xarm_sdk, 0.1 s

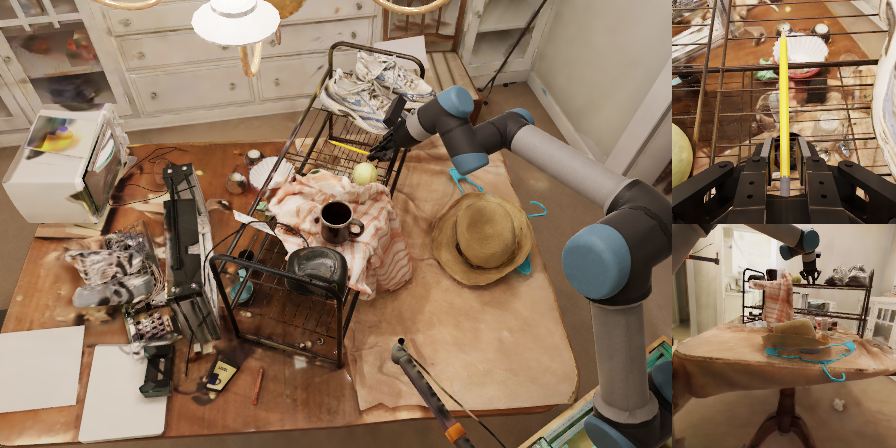R 831 216 328, 50 39 -78, 61 -80 -1, 19. Camera 71 811 1280, 51 -32 -80, -53 -85 0
arm.set_servo_cartesian([830.6, 216.1, 328.4, -179.4, -39.0, 36.9])
arm.set_gripper_position(189)

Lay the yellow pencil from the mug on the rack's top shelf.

arm.set_servo_cartesian([827.6, 214.0, 339.6, -179.5, -39.1, 37.1])
arm.set_gripper_position(347)
